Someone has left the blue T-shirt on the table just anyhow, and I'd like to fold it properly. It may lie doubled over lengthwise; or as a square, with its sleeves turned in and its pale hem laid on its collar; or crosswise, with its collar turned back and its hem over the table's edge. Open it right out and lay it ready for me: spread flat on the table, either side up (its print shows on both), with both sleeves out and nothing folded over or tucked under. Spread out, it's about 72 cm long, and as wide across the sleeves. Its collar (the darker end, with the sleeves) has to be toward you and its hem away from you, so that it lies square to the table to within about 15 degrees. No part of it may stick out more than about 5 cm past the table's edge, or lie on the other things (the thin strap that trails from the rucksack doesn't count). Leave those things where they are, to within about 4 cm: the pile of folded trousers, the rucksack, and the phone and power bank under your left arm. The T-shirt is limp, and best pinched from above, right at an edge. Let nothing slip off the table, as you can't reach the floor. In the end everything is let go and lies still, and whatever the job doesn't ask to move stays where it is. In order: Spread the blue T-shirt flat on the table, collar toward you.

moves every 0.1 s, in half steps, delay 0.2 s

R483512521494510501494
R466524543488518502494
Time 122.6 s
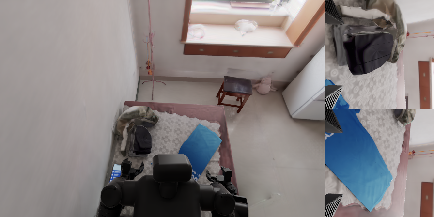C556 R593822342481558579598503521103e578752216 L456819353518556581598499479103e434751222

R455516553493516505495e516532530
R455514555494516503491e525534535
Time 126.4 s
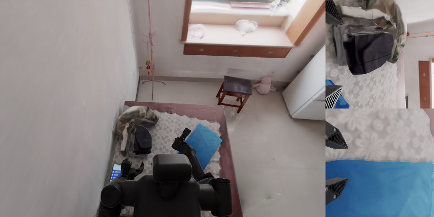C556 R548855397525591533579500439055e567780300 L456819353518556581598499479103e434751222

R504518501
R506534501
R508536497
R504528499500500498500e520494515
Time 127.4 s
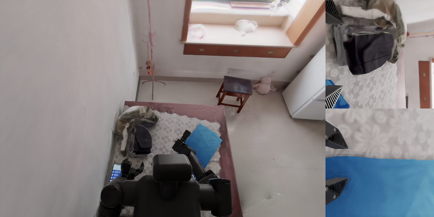C556 R550864397526591533579500439055e570778303 L456819353518556581598499479103e434751222

R506500503501498496460
R502500500500500498460
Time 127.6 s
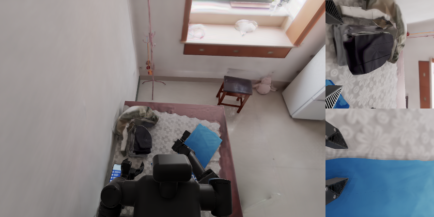C556 R549865397526591533579500438050e570778304 L456819353518556581598499479103e434751222

R498502498500500500473
R497504496498500500479
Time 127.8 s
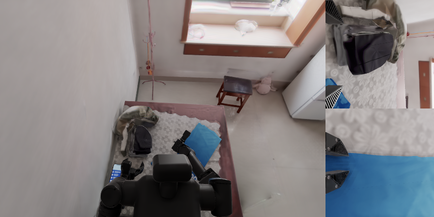C556 R549864398527590534579500439022e571778305 L456819353518556581598499479103e434751222

R499504496498500500492
R499504496500498500492
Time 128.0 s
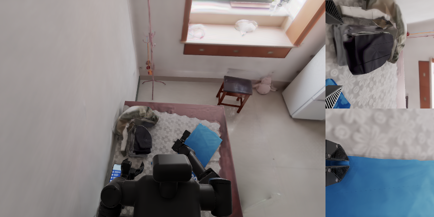C556 R549864398527590534579500438009e571778305 L456819353518556581598499479103e434751222

R499504496500498500492
R499496496
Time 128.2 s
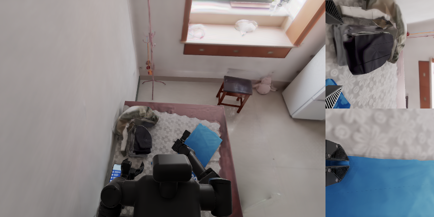C556 R549864398527590534579500438009e571778305 L456819353518556581598499479103e434751222

R499490496
R500492500
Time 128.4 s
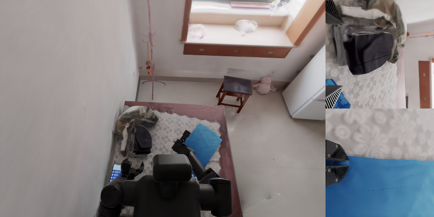C556 R549864398527590534579500439009e571778304 L456819353518556581598499479103e434751222

R501494504
R501494506
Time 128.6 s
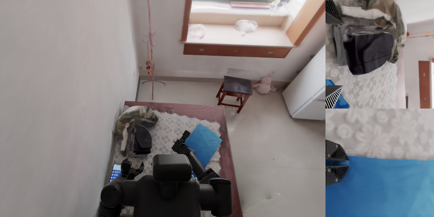C556 R549864397527590533579499439009e572778304 L456819353518556581598499479103e434751222

R501494506
R501494506
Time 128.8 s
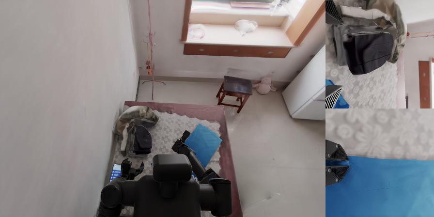C556 R549864397527590533579499439009e572778304 L456819353518556581598499479103e434751222

R501494506
R501496506
R501498504
R501498504
